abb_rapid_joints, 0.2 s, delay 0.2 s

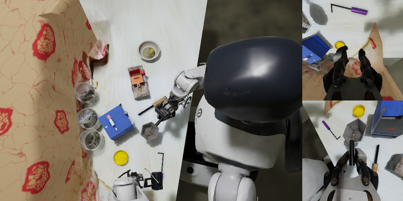R joints -102 -65 69 -135 -61 -20 62, 256 -19 138, 32 70 -64, 83 -53 -16, 17. L joints -61 -40 75 -116 116 -35 41, 310 303 211, -11 -8 -99, -30 95 -5, 32. Camera 269 191 1206, 6 -27 -96, -98 -20 0
T_ROB_R: MoveAbsJ [-102.3,-64.5,68.6,-134.5,-60.8,-19.7,61.7], vmax, fine, tool0;
T_ROB_R: g_MoveTo 17.0;
T_ROB_L: MoveAbsJ [-61.0,-40.1,75.4,-116.5,116.2,-35.5,41.1], vmax, fine, tool0;
T_ROB_L: g_MoveTo 31.9;

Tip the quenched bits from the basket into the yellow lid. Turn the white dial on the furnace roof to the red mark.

T_ROB_R: MoveAbsJ [-95.5,-71.5,57.6,-129.8,-72.2,-17.7,62.2], vmax, fine, tool0;
T_ROB_R: g_MoveTo 0.0;
T_ROB_L: MoveAbsJ [-68.2,-34.2,84.6,-118.5,116.5,-39.2,41.1], vmax, fine, tool0;
T_ROB_L: g_MoveTo 32.7;
